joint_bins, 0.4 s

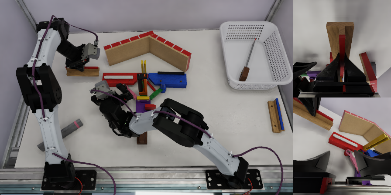R joints 65 137 82 43 53 -12, 362 149 58, 97 20 -11, 23 -90 36, 88. L joints 3 131 122 -80 26 93, 454 291 92, 6 -43 -90, 100 1 6, 8. Camera -177 -14 929, 50 3 -87, 0 -100 -3

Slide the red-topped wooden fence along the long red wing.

128 128 128 128 128 128 253 128 129 125 132 128 127 0
